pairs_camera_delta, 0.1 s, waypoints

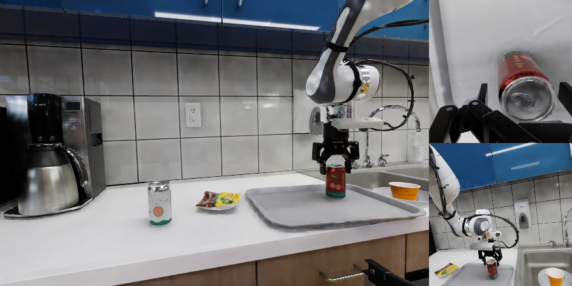R 394 99 679, 3 100 6, -99 4 -10, 83. Camera 234, -3 -100 -6

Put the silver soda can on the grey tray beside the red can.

rotation rx=-0.6 ry=+0.4 rz=-0.3 grip=+4
